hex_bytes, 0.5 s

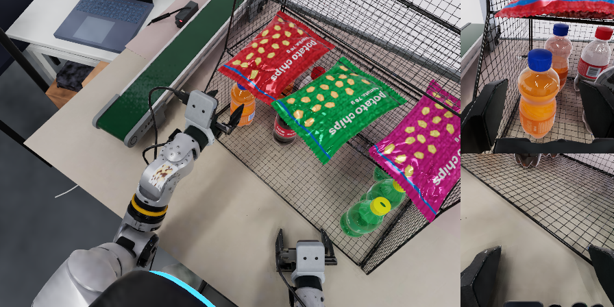R 154 666 134, 6 35 93, 99 -12 -2, 82. L -6 515 372, 54 11 84, 84 -1 -54, 61. Camera 684, 0 90 44, 100 0 0

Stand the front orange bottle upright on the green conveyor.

8008008008008008000008037FCA6E80080080045A
